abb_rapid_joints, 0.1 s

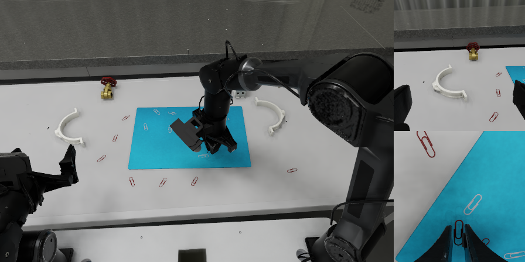R joints 38 109 -73 4 61 -86, 260 -60 44, -3 -2 -100, 83 56 -4, 8. L joints -1 0 0 -1 13 0, 181 295 150, 98 4 -19, 3 -100 -4, 100. Camera -148 -5 596, 64 -2 -76, -4 -100 0
T_ROB_R: MoveAbsJ [38.0,109.0,-72.7,3.9,60.8,-86.1], vmax, fine, tool0;
T_ROB_R: g_MoveTo 8.1;
T_ROB_L: MoveAbsJ [-0.6,-0.1,0.4,-1.1,13.2,-0.4], vmax, fine, tool0;
T_ROB_L: g_MoveTo 99.8;

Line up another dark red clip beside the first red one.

T_ROB_R: MoveAbsJ [36.7,110.9,-78.5,3.9,62.4,-79.0], vmax, fine, tool0;
T_ROB_R: g_MoveTo 0.0;
